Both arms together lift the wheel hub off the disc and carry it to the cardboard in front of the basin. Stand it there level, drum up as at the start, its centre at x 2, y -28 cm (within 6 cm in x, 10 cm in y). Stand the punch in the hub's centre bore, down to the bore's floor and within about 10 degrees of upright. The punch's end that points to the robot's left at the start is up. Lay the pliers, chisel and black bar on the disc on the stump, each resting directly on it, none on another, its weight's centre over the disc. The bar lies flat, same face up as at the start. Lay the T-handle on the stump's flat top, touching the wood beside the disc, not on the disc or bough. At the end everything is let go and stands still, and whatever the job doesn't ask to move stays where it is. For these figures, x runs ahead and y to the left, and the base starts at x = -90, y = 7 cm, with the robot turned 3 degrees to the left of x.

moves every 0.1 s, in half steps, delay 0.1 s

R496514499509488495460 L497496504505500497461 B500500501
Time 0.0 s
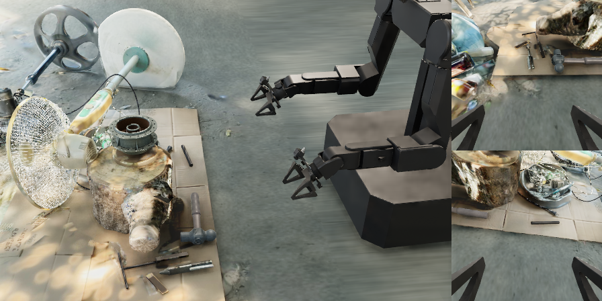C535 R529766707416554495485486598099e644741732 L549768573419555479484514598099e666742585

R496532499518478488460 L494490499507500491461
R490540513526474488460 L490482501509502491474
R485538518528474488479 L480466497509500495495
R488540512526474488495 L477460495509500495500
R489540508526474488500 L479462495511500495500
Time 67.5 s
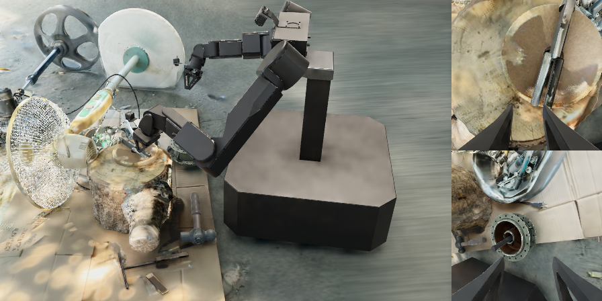C535 R457777769465584458515549586055e552725791 L423773640464591518551504586034e486727568

L540506452501490504500
L542500460503492504500
L542500454505486505500
L557506443505484505500
L542506452501488504500
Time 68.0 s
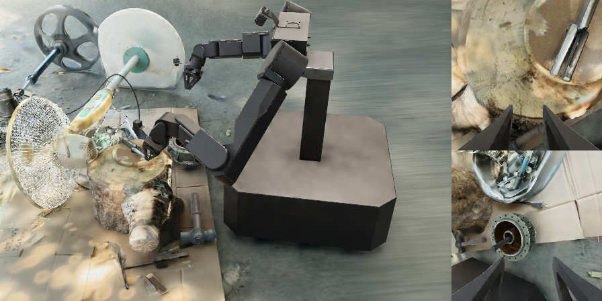C535 R457777769465584458515549586055e552725792 L431774627458589515538503593034e495727558

L539500458503490504500
L540496454505486507500
L556504441505484503500
L544506451502488500500
L537502459503488504500
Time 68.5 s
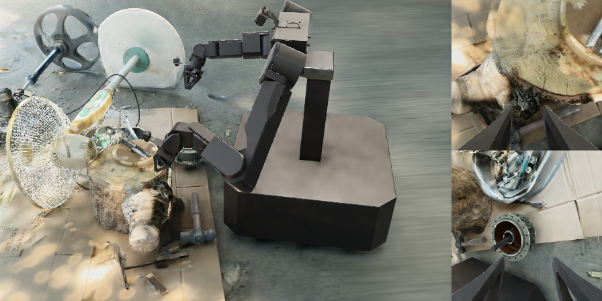C535 R457777769465584458515549586055e552725792 L440776613453588509524503597034e507726549

L539502454505484507500
L559516443504484501500
L543510456502490500500
L533508459503488504500
L533514456505484507500
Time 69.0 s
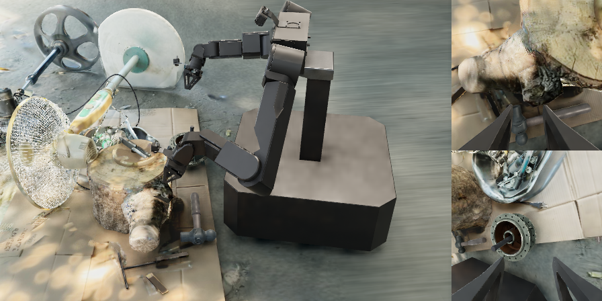C535 R457777769465584458515549586055e552725792 L447778602448585505511501599034e518724542

L550532440504482501500
L539522456502488500500
L525522461500488502500e545508492
L521532458503484506500e550514497
L535554445504480501500
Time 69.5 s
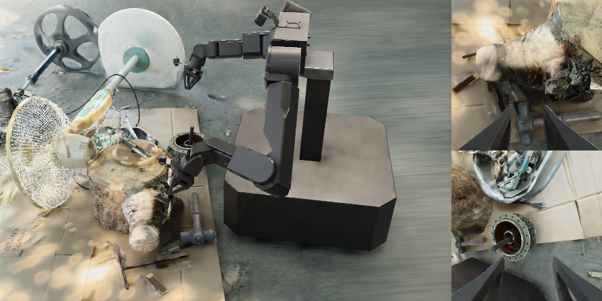C535 R457777769465584458515549586055e552725791 L452782590443582500497498600034e529724539

L534550463503486495500
L520550466500486498500
L508556466503486504500
L519580460504482499500
L526564463499486496500
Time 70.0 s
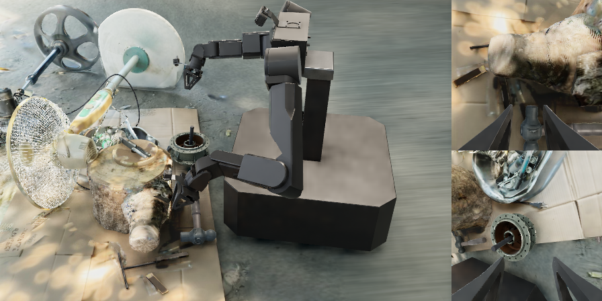C535 R457777769465584458515549586055e552725791 L455793582440580496486495599034e537728540

L517560469501488496500
L507562470502488500500
L513580461502484500500
L515562473502488498500e525532524
L515562469499488496500e521530525
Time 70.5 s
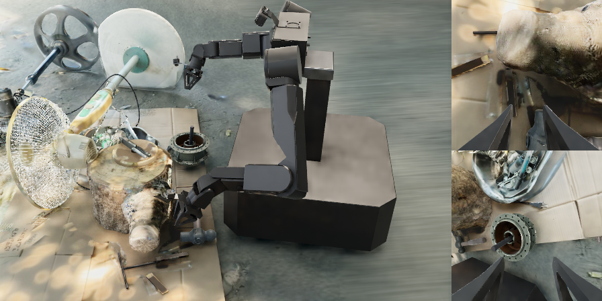C535 R457777769465584458515549586055e552725791 L456807577439579492478493597034e541735545

L508568468500488500500
L510578466500486498500
L507556472500488498500
L491538481500494500500
L479530487
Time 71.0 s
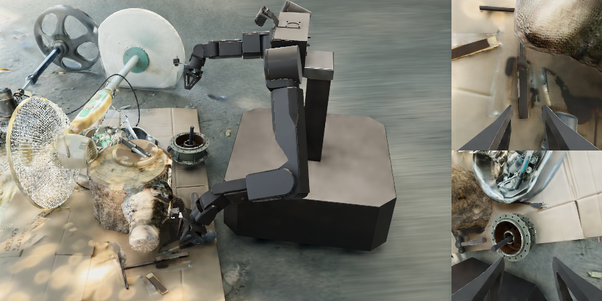C535 R457777769465584458515549586055e552725791 L459822571441580488471493596034e544741550

L482532489
L488530492
L496528499
L496522499502496500500
L494518499
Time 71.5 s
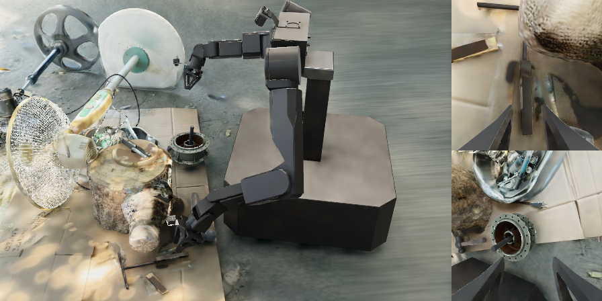C535 R457777769465584458515549586055e552725791 L455828569440579487470493595034e541744553

L492516501
L492516499
L492516501
L496512503
L498506502
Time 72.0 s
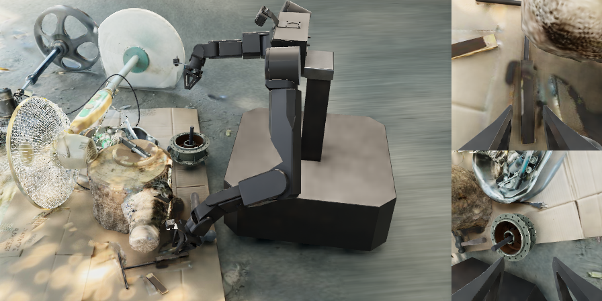C535 R457777769465584458515549586055e552725791 L454831568440579487469492595034e539745555

L497500505
L497500505
L497500505
L497500505
L497500505
L496500503
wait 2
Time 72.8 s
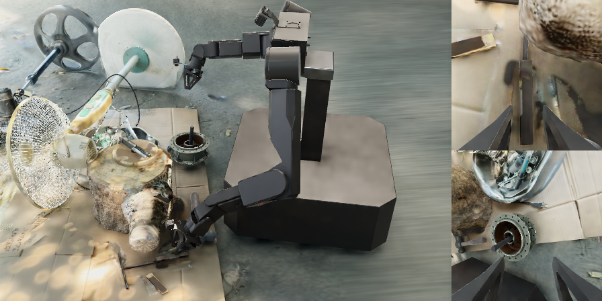C535 R457777769465584458515549586055e552725791 L454831569440579487469492595034e539746555

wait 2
L498506500
L496512501
L496510501
L498510500
L496512499
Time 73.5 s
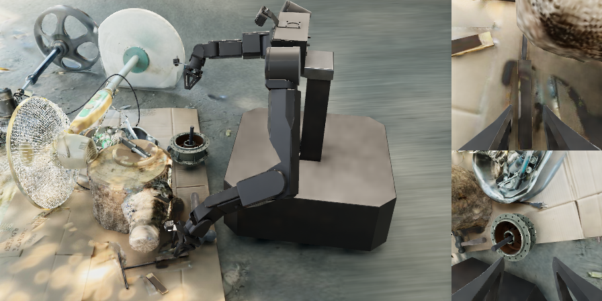C535 R457777769465584458515549586055e552725791 L453833569440579487469492595034e538746556

L498510500
L498510500
L498512498
L498510498
L500510498
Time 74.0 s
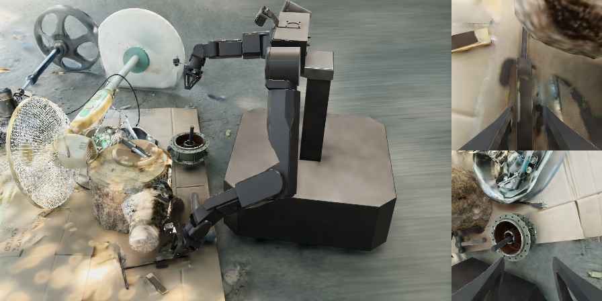C535 R457777769465584458515549586055e552725791 L453836569441579487469492595034e537747558

L500512500
L502510498
L500508498
L498508498
L500510498
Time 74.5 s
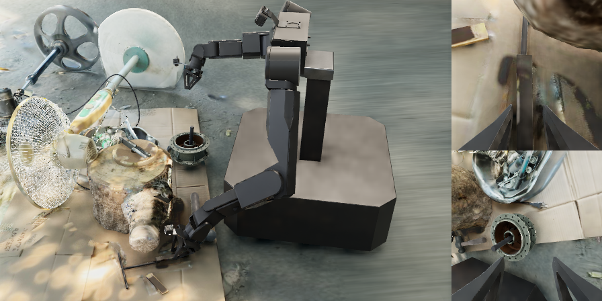C535 R457777769465584458515549586055e551725791 L453838569440579488469491595034e536748559

L500512500
L502512500
L500500500
hold
L500498502
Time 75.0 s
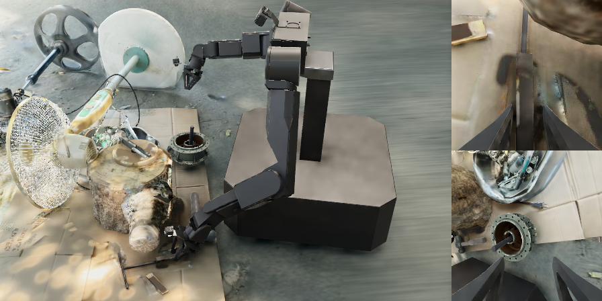C535 R457777769466584458515549586055e551725791 L453839569440579488469491595034e535749559

L500496502
L500494502
L502494502
L502496502500502502466
L502494502500502502466
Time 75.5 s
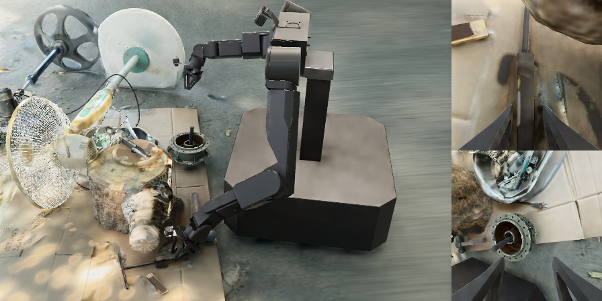C535 R457777769465584458515549586055e551725791 L453839569441579487468492594027e536749559

L530456509500502500480
L554416517500502500481
L561388532503506504481
L544372521501504506481
L517360527504506509490
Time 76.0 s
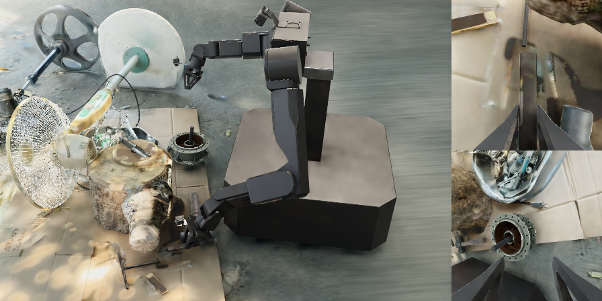C535 R457777769465584458515549586055e551725791 L465828573444582486466493594019e546744553

L508356531504506509490
L505358528501506508490e528456464
L503358526501506508490e519458468
L499358527503504508490
L498358525499506508490
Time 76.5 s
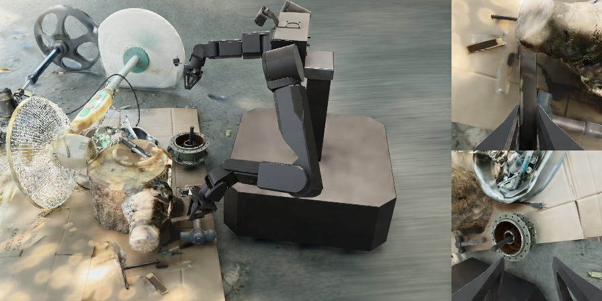C535 R457777769465584458515549586055e551725791 L468798578443581487466491594019e552734544

L496356521500506510490
L499358527501508508490
L495406519499506508490
L488450514500508510490e493488493
L491482508501504506490
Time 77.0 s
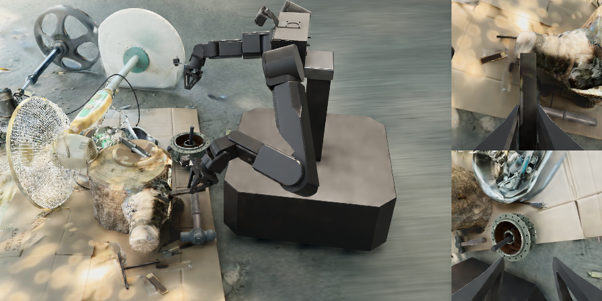C535 R457777769465584458515549586055e551725791 L469773580442580487468492594019e547724537

L499490504
L498488500
L498488500
L498490500
L498494500
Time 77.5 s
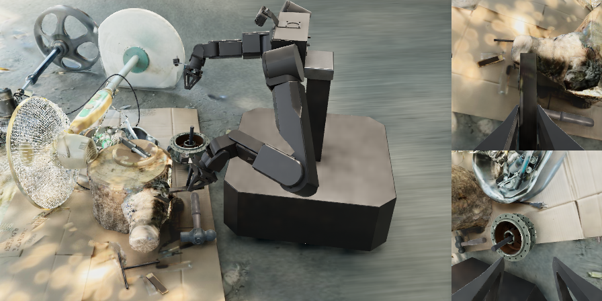C535 R457777769465584458515549586055e552725791 L468772581440579488469491595019e547724537

hold
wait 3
B498504496
B496509492
B494513489
B491516487
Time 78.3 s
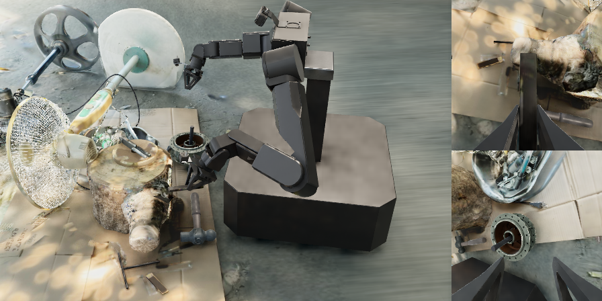C535 R458777769465584458515549586055e552725791 L467771581440579488470491595019e546724537

B490518486
B489518486
B489517486
B489517486
B489517486
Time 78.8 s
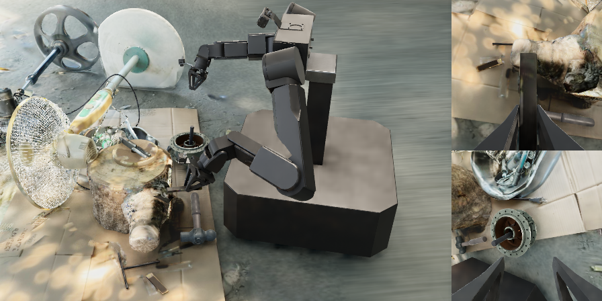C535 R463777767464584459518549585055e558725786 L466771579439579491473491596019e544724532

B489517486
B489517486
B489518487
B489517487
B489518486
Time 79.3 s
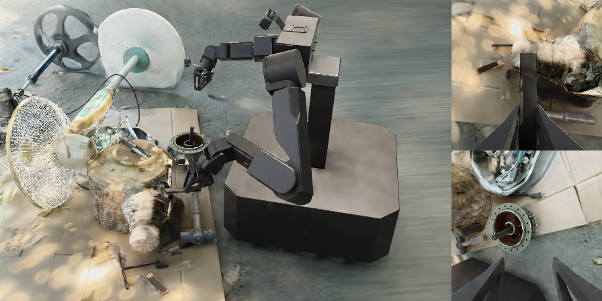C535 R469777766462584461521549584055e565725781 L466771578439579493477491597019e541724528

B489517486
B489517486
B489517486
B489517486
B489517486
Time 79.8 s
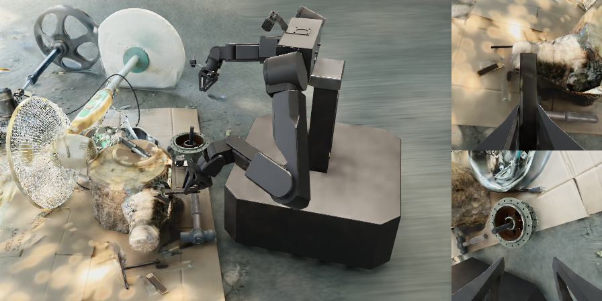C535 R475777764461584462524549584055e571725776 L465771576439579495480491598019e539724524

B489518486
B489518486
B489518487
B489517486
B488517486
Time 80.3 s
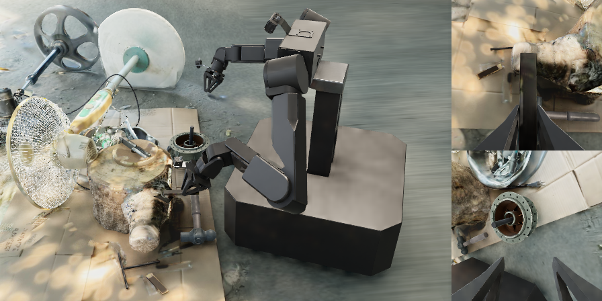C535 R480777762460584463527549583055e577725771 L464771574439579497483491598019e536724520

B488517486
B489517486
B489517486
B489517486
B489517487
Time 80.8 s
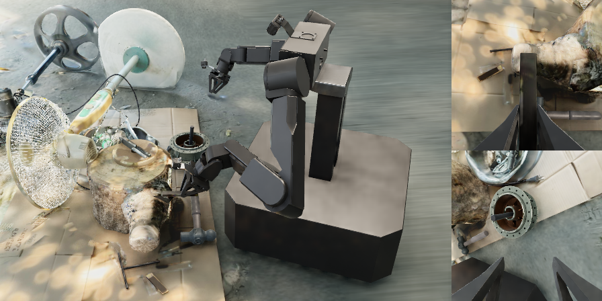C535 R486777760458584465530549582055e583725765 L463771573439579499487491599019e533724516

B489517487
B489517486
B489517486
B489517486
B489517486
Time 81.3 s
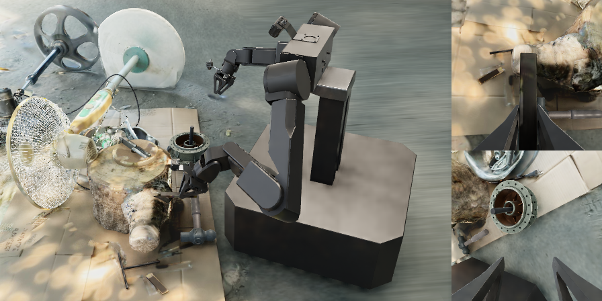C535 R492777757457584466533549581055e589725759 L462771571439579501490491599019e530724512

B489517486
B489517486
B489517486
B489517486
B489517486
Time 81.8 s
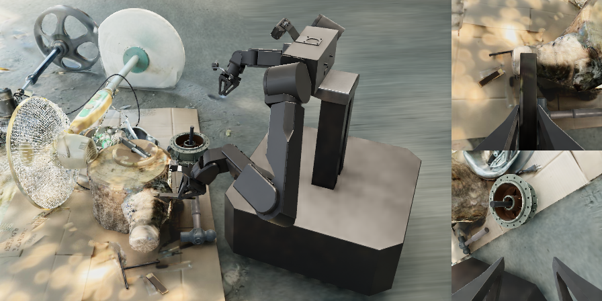C535 R497777754456584468536549579055e594725753 L461771570439579503494491599019e527724508

B489517486
B489518486
B489518486
B489518487
B489518487
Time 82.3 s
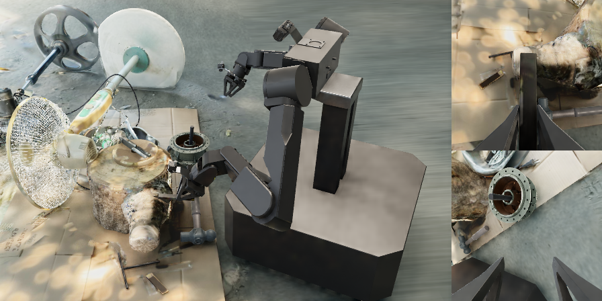C535 R503777752455584469538549578055e600725747 L460771568439579506497491600019e524724504

B490518486
B490518486
B491518486
B491518486
B491518486
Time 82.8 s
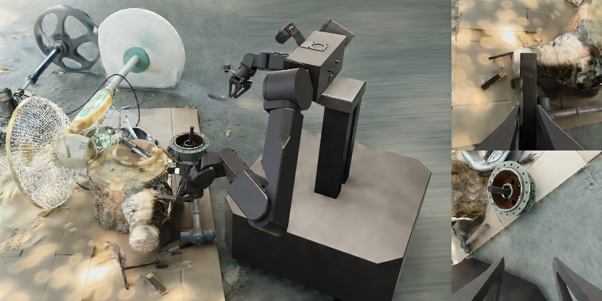C535 R509777748454584471541549577055e605725740 L460771567439579508501491600019e521724500

B491518486
B491518486
B491518486
B491518486
B491518486
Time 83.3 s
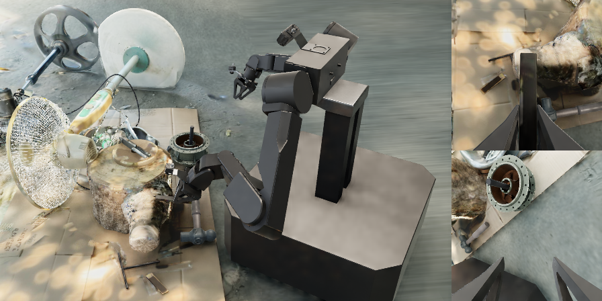C535 R514777745453584472544549575055e610725734 L459771565439579510504491599019e518724497

B490519487
B490519487
B490519487
B491519486
B491518486
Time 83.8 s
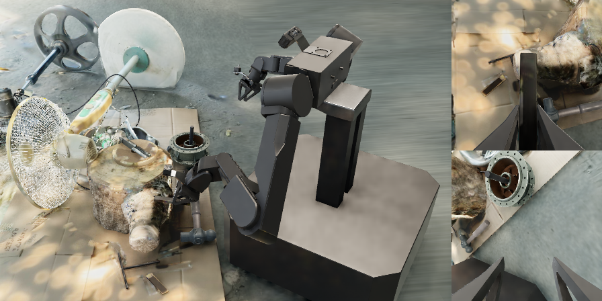C535 R519777742452584474546549574055e615725727 L457771564440579512508491599019e514724493

B491518486
B491518486
B491518486
B491518486
B490519486
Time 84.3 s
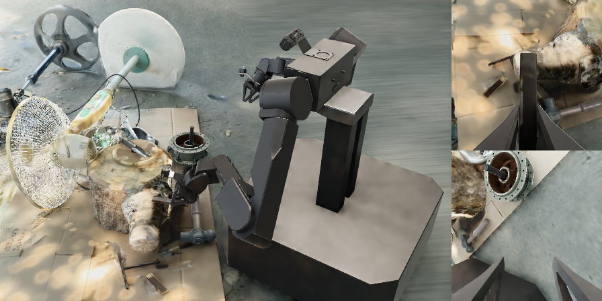C535 R524777738451584476549549572055e619725720 L456771562440579514511491599019e510724490

B490519486
B490519486
B490519486
B491518486
B491518486
